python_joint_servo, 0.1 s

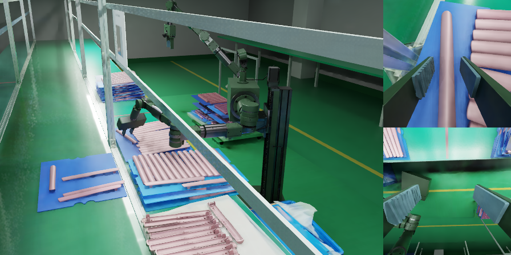R joints 46 80 -83 -3 163 131 -33, 555 -506 485, 0 0 -100, 35 -94 0, 86. L joints -3 67 -4 -77 -91 56 0, 762 137 63, 37 -51 -78, -81 -58 0, 40. Torso joints 479. Base. Camera 316 2123 825, 3 -94 -34, -100 -3 0
right.servo_j([0.796, 1.392, -1.440, -0.057, 2.849, 2.295, -0.583])
right.gripper.move(0.086)
left.servo_j([-0.053, 1.167, -0.065, -1.349, -1.595, 0.982, -0.001])
left.gripper.move(0.040)
torso.move(0.479)
base.move(0.000, 0.000, 0.000)

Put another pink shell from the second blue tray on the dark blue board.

left.servo_j([-0.038, 1.167, -0.059, -1.352, -1.585, 0.968, -0.001])
left.gripper.move(0.041)
base.move(0.000, 0.000, -0.001)
